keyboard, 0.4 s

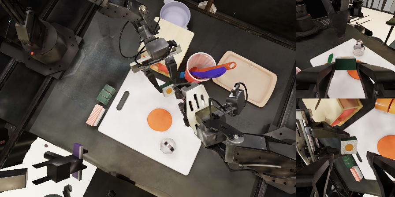R 87 515 108, -30 74 60, 33 67 -66, 57. L 58 556 147, 38 42 -82, -91 0 -42, 35. Camera 707, 0 98 19, 100 0 0

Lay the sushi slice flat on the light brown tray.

L> d7 r3 s2 k2 q2 x35
